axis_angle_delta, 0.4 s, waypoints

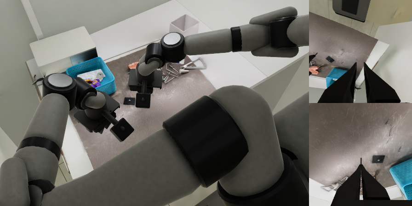R 464 16 48, 2 0 -100, 63 77 1, 2. L 389 211 128, 1 0 -100, -24 97 0, 18. Camera -23 328 811, 47 -34 -81, -58 -81 0

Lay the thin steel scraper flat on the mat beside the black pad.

right position: -0.1 3.3 -2.4; rotation: 0.01 0.07 -1.00 13.0; gripper: 0.0
left position: 0.0 0.0 0.0; rotation: -0.34 0.48 0.81 0.1; gripper: 1.9
